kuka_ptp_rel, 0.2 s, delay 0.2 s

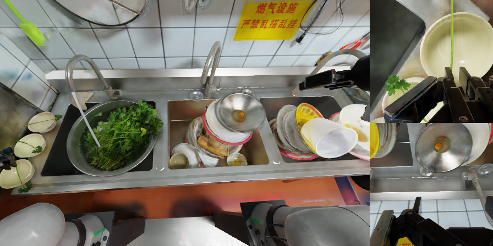R joints -1 -64 -8 -159 -4 127 -5, 353 -404 634, 51 2 -86, -1 100 1, 88. L joints 36 -5 15 -158 8 158 7, 259 676 314, 2 8 -100, -59 81 5, 17. Camera 74 -3 937, 50 -6 -87, -6 -100 3

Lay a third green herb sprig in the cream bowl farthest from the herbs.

L: PTP_REL {A1 -0.34, A2 -3.93, A3 -0.90, A4 -0.22, A5 1.05, A6 -3.78, A7 -1.99}
L: GRIP(17.8)
